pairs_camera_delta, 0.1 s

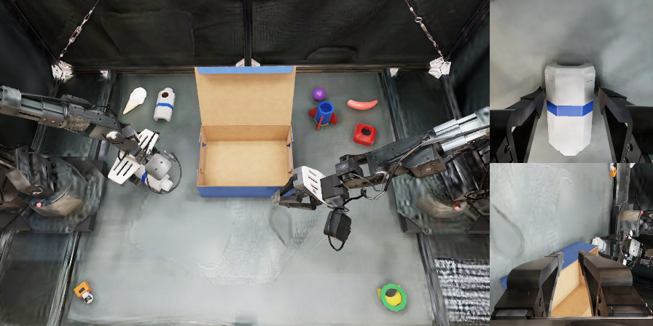R 76 81 725, -76 36 53, -64 -39 -65, 16. L -262 28 895, 10 48 87, 49 -79 38, 57. Camera 828, -2 -43 -90

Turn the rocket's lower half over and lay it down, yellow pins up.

R: position x=-7 y=+22 z=-11 rotation rx=+0.0 ry=-8.4 rz=+4.6 grip=+1 | L: position x=+0 y=+0 z=+0 grip=-19
